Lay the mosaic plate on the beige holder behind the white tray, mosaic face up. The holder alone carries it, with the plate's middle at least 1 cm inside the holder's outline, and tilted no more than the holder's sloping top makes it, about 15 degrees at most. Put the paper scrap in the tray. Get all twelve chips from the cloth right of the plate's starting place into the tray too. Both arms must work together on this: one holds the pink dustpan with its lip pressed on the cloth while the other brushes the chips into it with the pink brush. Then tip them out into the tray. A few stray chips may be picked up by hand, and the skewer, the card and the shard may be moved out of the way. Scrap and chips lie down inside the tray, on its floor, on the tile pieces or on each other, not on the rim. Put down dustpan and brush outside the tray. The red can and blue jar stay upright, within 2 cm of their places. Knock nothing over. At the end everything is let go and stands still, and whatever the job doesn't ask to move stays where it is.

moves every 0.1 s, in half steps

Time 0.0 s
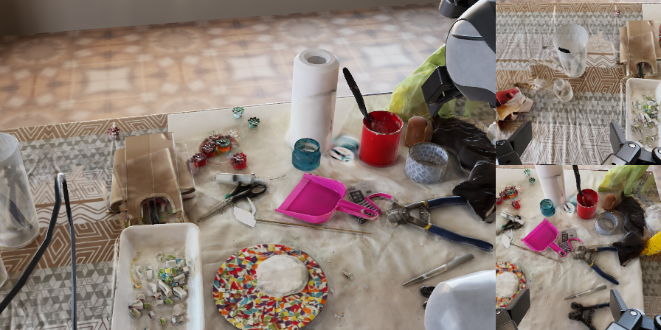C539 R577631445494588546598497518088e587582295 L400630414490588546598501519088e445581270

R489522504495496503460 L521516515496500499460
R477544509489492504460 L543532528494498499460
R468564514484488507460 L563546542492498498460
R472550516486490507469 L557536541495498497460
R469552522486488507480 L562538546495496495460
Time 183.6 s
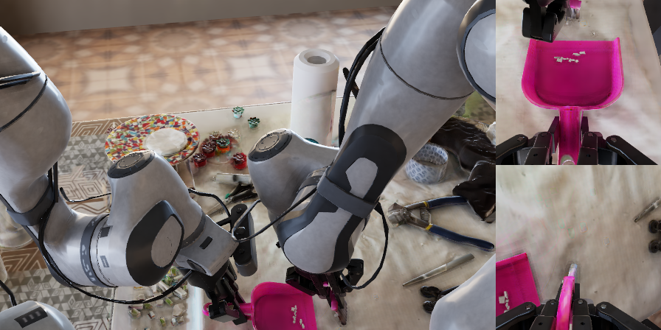C539 R537713420535594499593466485011e566557369 L496714415540592501505499400027e416567370

R486504499 L496502501
R482504498 L498504500
R476504499
R472504498
R470504498 L502504498
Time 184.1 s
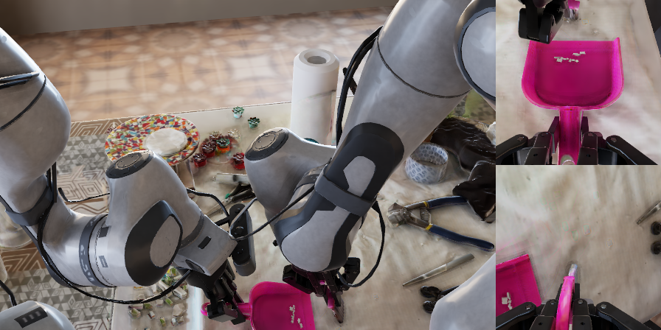C539 R535713421534594500593466485011e565557370 L496714415540592501505499400027e416567370

R468504495 L503504497
R469504493 L502504498
R467504493500498502490 L502504498
R467504491
R467504491501498504490
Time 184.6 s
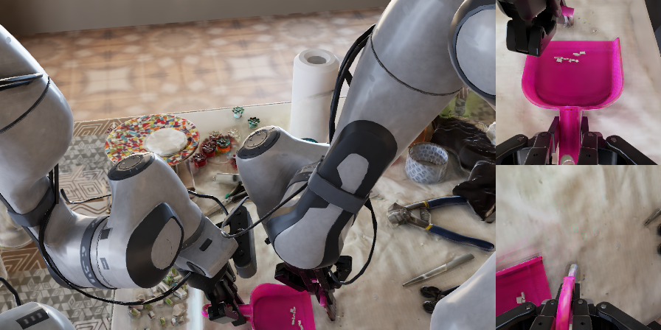C539 R532713422534594500593467485011e564558372 L496715415540592501505499400027e417567370

R467504491 L500502500
R469502491501500506490
R469502491500500508490 L500504500
R470502489500500508490 L500504500
R468502489500500508490 L500506500
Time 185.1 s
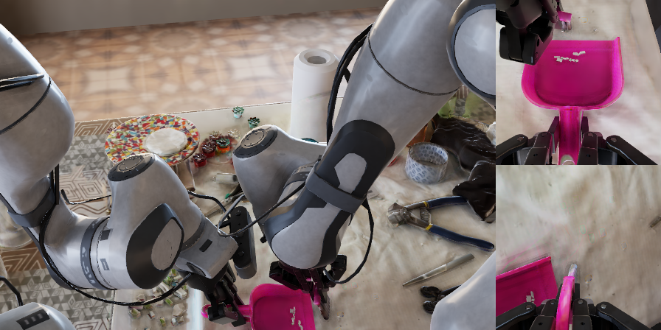C539 R530713423532595501594469485011e564558372 L496715415540592501505499400027e417567370

R466502488500500510490 L500504500
R466502488500500510490 L502504500
R466502487500500510490 L502504500
R467502485500500510490 L502504500
R467500485499502514490 L502504500
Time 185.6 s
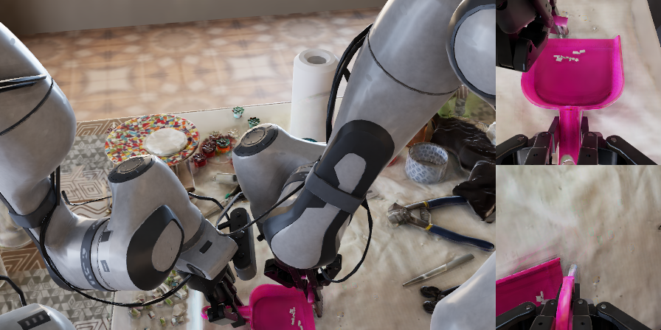C539 R527713424529596503595472485011e564558372 L495716415539592501505499400027e417567371

R467498483499502516490 L502504500
R467496483499500516490 L504502501
R465494484500498518490 L506500499
R469494483500498520490 L509500498
R465492484501498525490 L509500498
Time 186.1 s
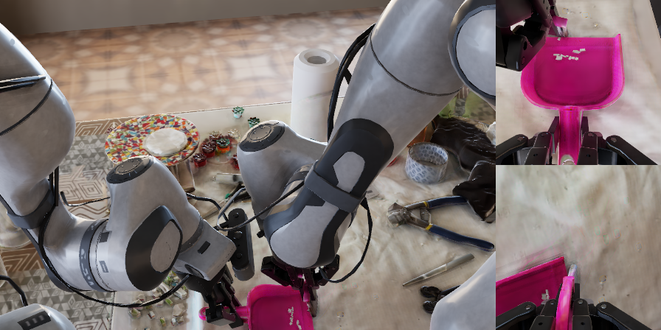C539 R525713424524597502596477483011e564558371 L495716415539592501506499400027e417568371

R460490485502498527490 L511498498
R456490484504496528490 L511498498
R465492482503496523490 L511498498
R473494482502496521490 L509498498
R481480482501496515490 L508498500
